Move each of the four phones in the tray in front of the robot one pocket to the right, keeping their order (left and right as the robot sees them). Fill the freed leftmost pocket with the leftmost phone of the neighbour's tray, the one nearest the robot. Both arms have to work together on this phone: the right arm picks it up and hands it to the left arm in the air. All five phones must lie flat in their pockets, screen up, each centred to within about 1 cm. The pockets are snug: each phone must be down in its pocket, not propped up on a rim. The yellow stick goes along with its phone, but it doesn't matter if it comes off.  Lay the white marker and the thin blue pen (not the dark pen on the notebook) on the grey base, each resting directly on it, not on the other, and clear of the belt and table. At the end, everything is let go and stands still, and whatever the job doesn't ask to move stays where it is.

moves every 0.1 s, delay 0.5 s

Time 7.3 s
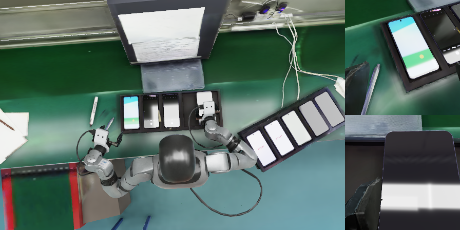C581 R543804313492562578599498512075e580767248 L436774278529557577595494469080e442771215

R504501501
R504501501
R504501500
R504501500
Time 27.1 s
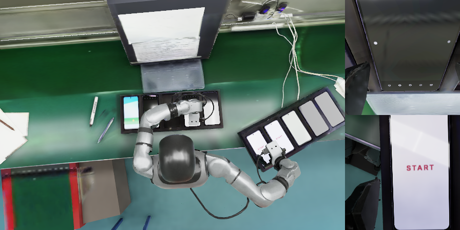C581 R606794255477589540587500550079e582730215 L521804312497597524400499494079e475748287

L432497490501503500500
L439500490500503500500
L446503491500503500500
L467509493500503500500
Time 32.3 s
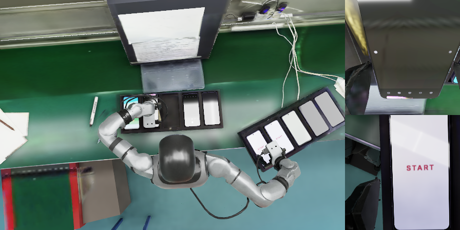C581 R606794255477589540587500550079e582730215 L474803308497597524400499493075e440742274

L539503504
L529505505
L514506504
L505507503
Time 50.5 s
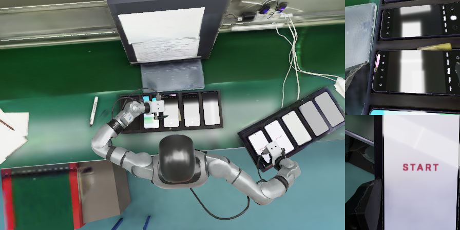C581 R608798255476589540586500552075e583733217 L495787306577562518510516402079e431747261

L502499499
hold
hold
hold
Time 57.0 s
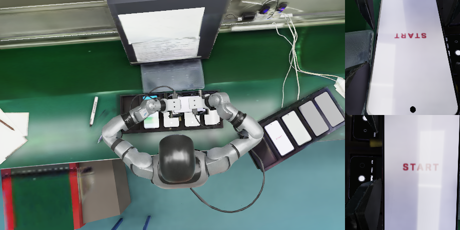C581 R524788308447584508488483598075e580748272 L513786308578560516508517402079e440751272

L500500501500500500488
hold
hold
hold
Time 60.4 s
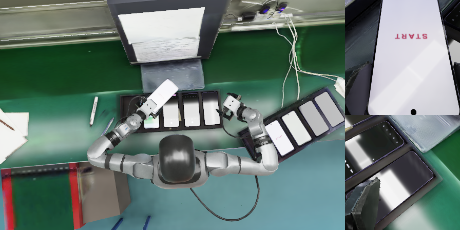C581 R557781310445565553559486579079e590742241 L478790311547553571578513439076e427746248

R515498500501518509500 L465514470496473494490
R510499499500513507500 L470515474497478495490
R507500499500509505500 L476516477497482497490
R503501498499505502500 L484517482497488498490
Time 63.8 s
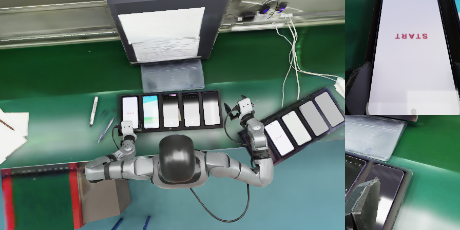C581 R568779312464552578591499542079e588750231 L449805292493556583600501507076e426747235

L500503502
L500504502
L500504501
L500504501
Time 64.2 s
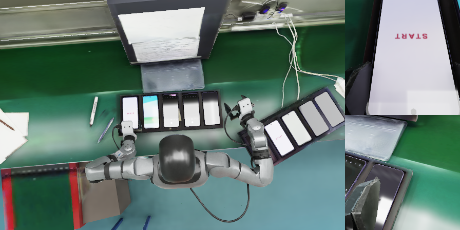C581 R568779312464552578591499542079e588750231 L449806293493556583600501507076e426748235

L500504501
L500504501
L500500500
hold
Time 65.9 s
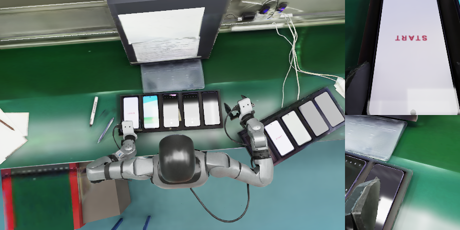C581 R568779312464552578591499542079e588750231 L449808293494555583600500507079e426749235

L500494500
L497487502
L493482504498500500500
L481480513495500500460
L472481520492500500460
L455486528487501502468
L443492531483501503487
L433497523478502505500
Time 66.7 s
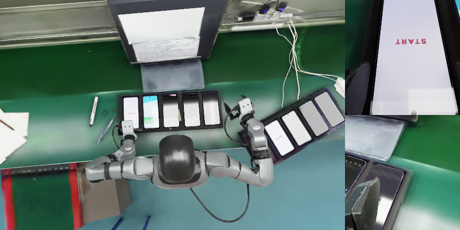C581 R568779312464552578591499542079e588750231 L447803294494556583600503505073e426743237

L431499512475502506500
L430501496472503508500
L433502486470503509500
L440506483474502510500
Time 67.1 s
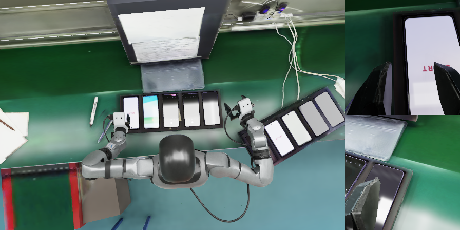C581 R568779312464552578591499542079e588750231 L436799302495565576600506501035e426735240

L448509484479500509500
L463512489487499507500
L475513495493498505500
L485509500497498503500
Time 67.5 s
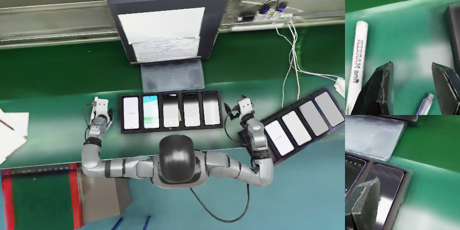C581 R568779312464552578591499542079e588750231 L415801304497587549599510488035e426738244

L490504503
L492498503
L494496503
L496495503
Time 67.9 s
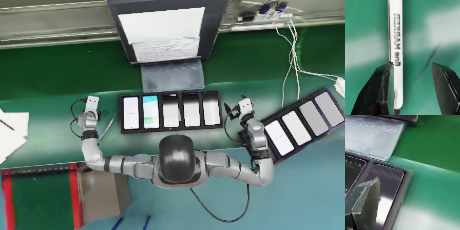C581 R568779312464552578591499542079e588750231 L405806302492593535598514485035e427744249

L496495504
L497495504
L497495503
L497495503
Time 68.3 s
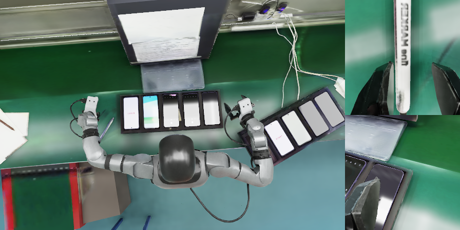C581 R568779312464552578591499542079e588750231 L404808302491594533598515485035e427746250

L498496503
L498497502
L499498500
hold
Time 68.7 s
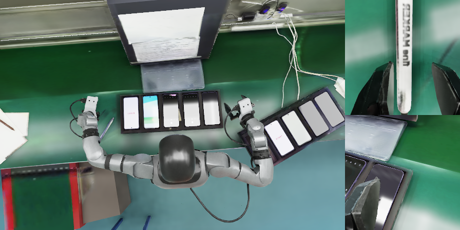C581 R568779312464552578591499542079e588750231 L403808302491594534598515485035e427746250

hold
hold
hold
L499502500
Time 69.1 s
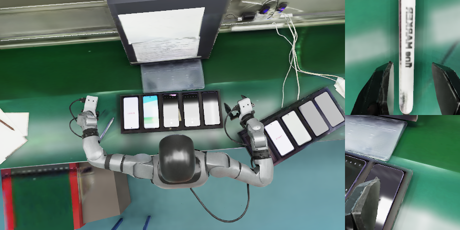C581 R568779312464552578591499542079e588750231 L403807302490593535598515486035e427746250

L499503501
L499504501
L500506502
L500505501
L500505501500501500494
L500505501500501500494
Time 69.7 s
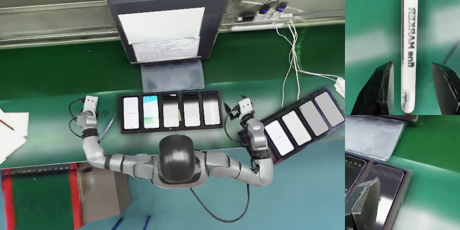C581 R568779312464552578591499542079e588750231 L402806303490593535598516487035e427746250

L500506501
L501508500
L501507501
L501506501
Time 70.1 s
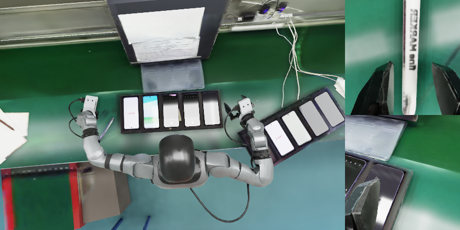C581 R568779312464552578591499542079e588750231 L402807303490593536598516487031e427747251

L500506501
L500506501
L501506502
L501506501
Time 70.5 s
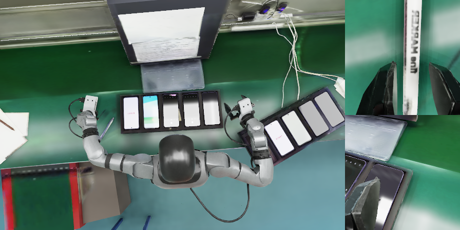C581 R568779312464552578591499542079e588750231 L402809304490593536598515487029e427748251

L501506501
L501506501
L501506502
L501506502
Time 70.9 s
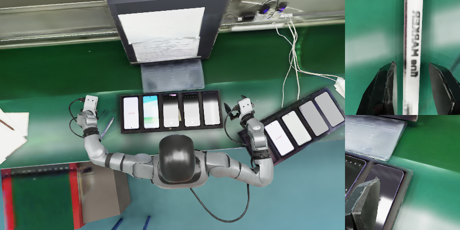C581 R568779312464552578591499542079e588750231 L402810304490593536598515487029e428749252

L501506501
L501506501
L501506501
L501506501
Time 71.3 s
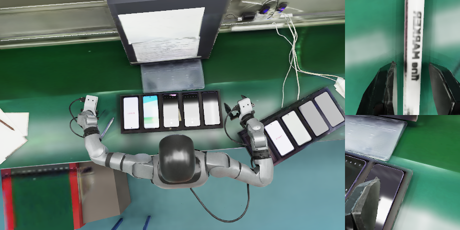C581 R568779312464552578591499542079e588750231 L402811305490593536598515487029e428750253

L502507500
L503508500
L503510499
L500500500500500500500
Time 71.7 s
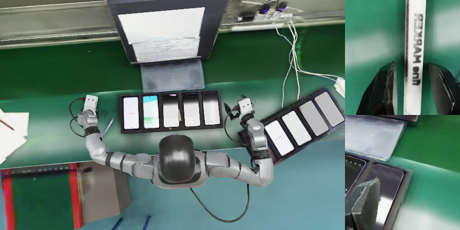C581 R568779312464552578591499542079e588750231 L401812305490592537598516487029e429751254

L500500500
hold
hold
L502502500500500500480
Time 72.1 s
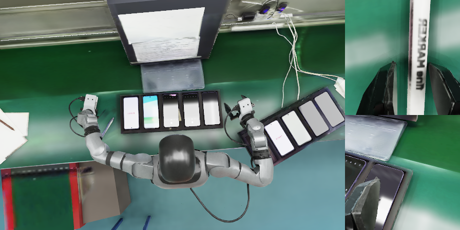C581 R568779312464552578591499542079e588750231 L400812306490592538598516487029e429751254

L502503501500500500480
L502503501500500500489
L501502500500500499493
L502502501500501499493
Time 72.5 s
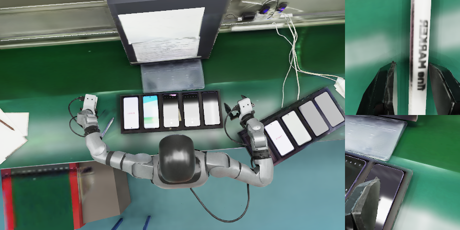C581 R568779312464552578591499542079e588750231 L400812306489592538598516488029e429751255

L502502501500501499493
L502502501
L503502501
L503502501
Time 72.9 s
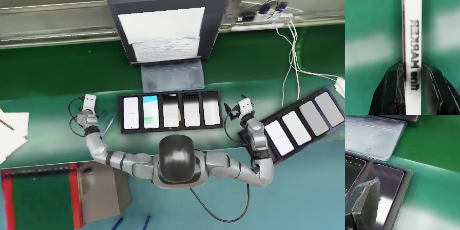C581 R568779312464552578591499542079e588750231 L400812306488592538598517488017e429751255

L503502501
L502502500
L502498500
L502495500
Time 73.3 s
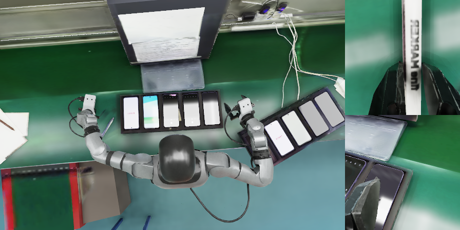C581 R568779312464552578591499542079e588750231 L400812307489592538598517487017e429750254

L503485500
L500476499
L511470504500505501490
L524471509501512501490
L546475516502522502490
L561478522503528503490
L574481526503533504490
L577483527503536505490
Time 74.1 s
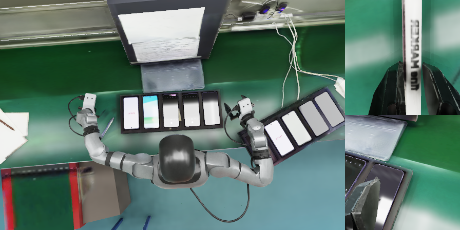C581 R568779312464552578591499542079e588750231 L402806307490592538597517485017e428748253

L575488527503536506490
L573493527503534506490e514516529
L569499528503531506490e519519534
L566500531504529506490
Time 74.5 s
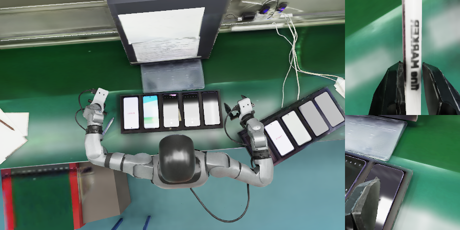C581 R568779312464552578591499542079e588750231 L422799315502591542588519456017e428745254

L564499535505528506490
L567505534504529506490
L563508532504528506490
L557508531504526506490
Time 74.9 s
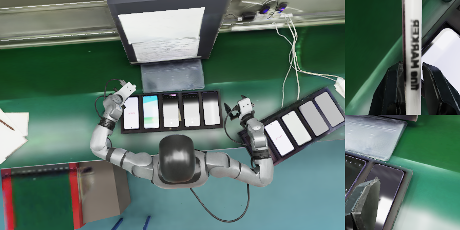C581 R568779312464552578591499542079e588750231 L451798324517590540560522424017e433748263

L543511525503520505490
L530512521503515504490
L513514513502507502490
L504513509502503501490
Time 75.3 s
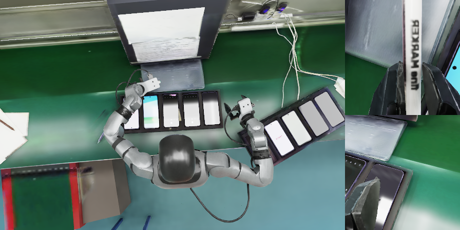C581 R568779312464552578591499542079e588750231 L480800336529589535524529407017e447752277

L500508506
L500506504
L500501503
L501499502
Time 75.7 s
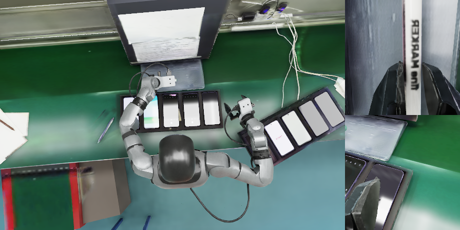C581 R568779312464552578591499542079e588750231 L491805341532590531508530405017e458754283

L501497502
L501497502
L501497502
L501497502
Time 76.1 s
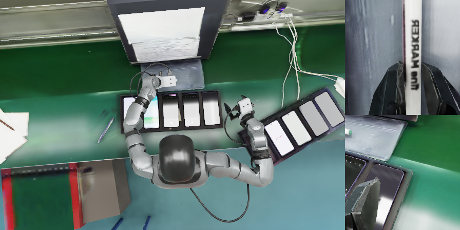C581 R568779312464552578591499542079e588750231 L490808342532589532508531405017e461755284

L501497502
L501497502
L501497501
L501498501
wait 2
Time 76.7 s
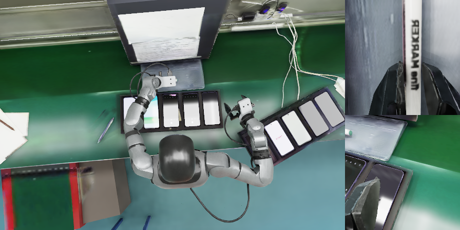C581 R568779312464552578591499542079e588750231 L490808343531589532508532405017e461755284

hold
hold
hold
L500501500
L500503500
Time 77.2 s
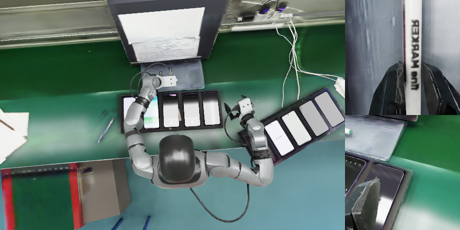C581 R568779312464552578591499542079e588750231 L490808343531589533507532406017e461755284

L500504500
L501505499
L501506499
L501507498
L500508498
L500507497
L500507498
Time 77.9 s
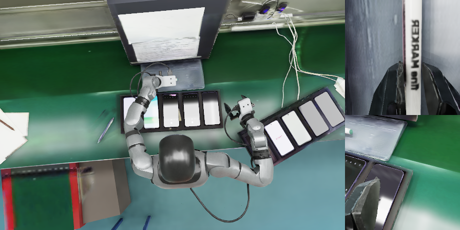C581 R568779312464552578591499542079e588750231 L490808343531589533508533406017e462755284

L500507498
L500507498
L500507497
L500508497
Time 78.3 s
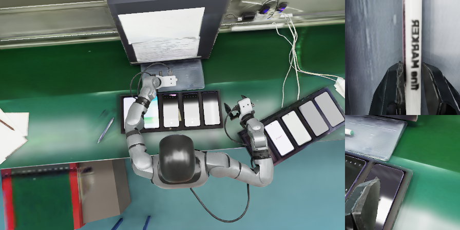C581 R568779312464552578591499542079e588750231 L490809343531589533508533406017e462756284

L500509497
L500500500500500500490
hold
L501501498
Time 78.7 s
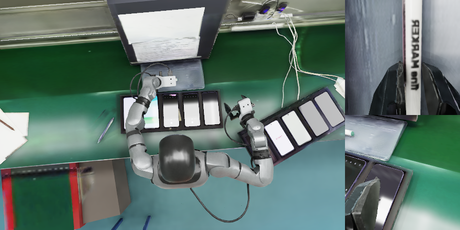C581 R568779312464552578591499542079e588750231 L490810344531589534508533406017e463756284

L500502498
L500502498
L500502498499500500514
L500502498499500500510
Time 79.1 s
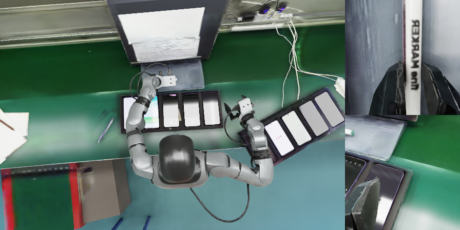C581 R568779312464552578591499542079e588750231 L490810344531588534507534406017e463756284

L500502498499500500508
L500502498
L500502498
L500502498
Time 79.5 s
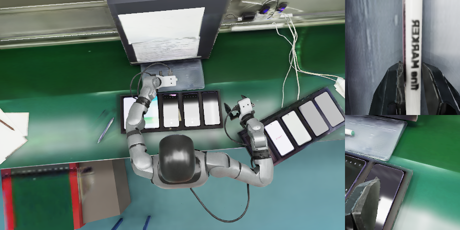C581 R568779312464552578591499542079e588750231 L490810344531589534507534406018e463756284

L500502498
L500502498
L500498498
L500495499
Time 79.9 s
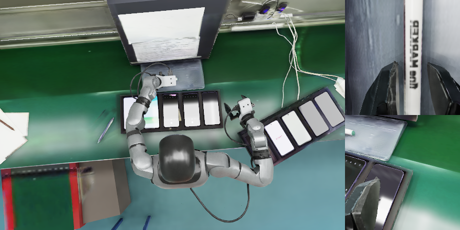C581 R568779312464552578591499542079e588750231 L490809344531588535508534406026e463756284

L497488497
L493481497500498499500
L480476486500494499500
L473475475498491497500
L459477463497488497500
L457481456496487496500
L450483452496485496500
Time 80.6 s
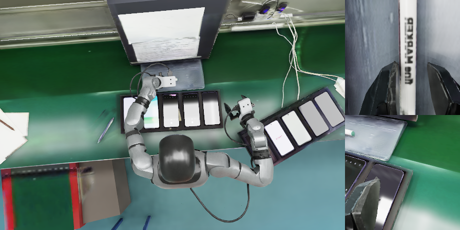C581 R568779312464552578591499542079e588750231 L488808342530590532507532405026e458755282

L450482452497484496500
L449483452497482496500e466485446
L449485453496480496500e475480446
L450487458497478496500
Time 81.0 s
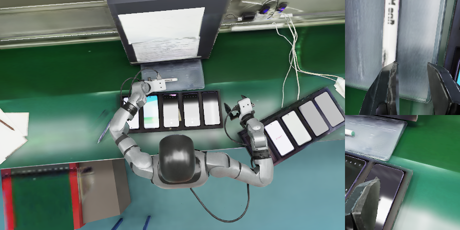C581 R568779312464552578591499542079e588750231 L469802327525592530523524406026e441751271

L450487462497476497500
L452492461496474496500
L451494460495473496500
L451497463496473496500
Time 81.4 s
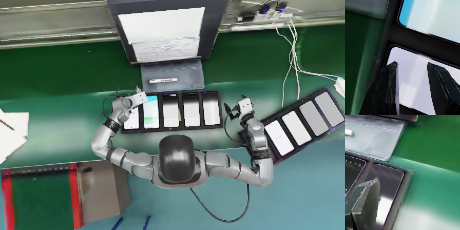C581 R568779312464552578591499542079e588750231 L451801308521594525542514411026e429745256

L452500465496474497500
L460508472497478498500
L466513478497482499500
L478516489498489501500
